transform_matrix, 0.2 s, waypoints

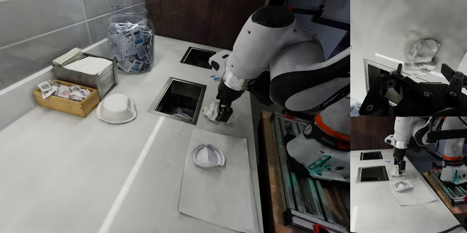R 346 4 44, 9 -34 -94, -20 91 -35, 88. Camera 379 516 416, 17 -73 -66, -94 -32 10
matrix: -0.976 -0.202 0.085 0.346 -0.219 0.914 -0.343 0.004 -0.009 -0.353 -0.935 0.044; gripper: 0.088

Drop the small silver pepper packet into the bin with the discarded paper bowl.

matrix: -0.976 -0.212 0.054 0.347 -0.219 0.943 -0.251 0.014 0.002 -0.257 -0.966 0.104
